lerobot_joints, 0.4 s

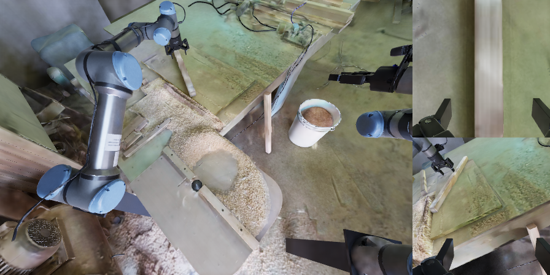R joints -76 -106 -127 22 125 4, 570 -364 250, 54 73 -42, 63 -68 -37, 87. L joints -91 -151 -40 -66 98 -32, 911 417 71, 22 13 -97, 51 -86 0, 87. Camera -21 -56 716, 47 21 -86, 22 -97 -11
{"right_j1.pos": -75.6, "right_j2.pos": -105.8, "right_j3.pos": -126.7, "right_j4.pos": 22.3, "right_j5.pos": 124.9, "right_j6.pos": 4.3, "right_grip.pos": 99, "left_j1.pos": -90.7, "left_j2.pos": -151.5, "left_j3.pos": -39.5, "left_j4.pos": -66.2, "left_j5.pos": 98.1, "left_j6.pos": -31.8, "left_grip.pos": 100}

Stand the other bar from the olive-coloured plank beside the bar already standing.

{"right_j1.pos": -74.8, "right_j2.pos": -89.5, "right_j3.pos": -127.6, "right_j4.pos": 10.4, "right_j5.pos": 123.5, "right_j6.pos": 11.1, "right_grip.pos": 100, "left_j1.pos": -90.7, "left_j2.pos": -151.5, "left_j3.pos": -39.5, "left_j4.pos": -66.2, "left_j5.pos": 98.1, "left_j6.pos": -31.8, "left_grip.pos": 100}
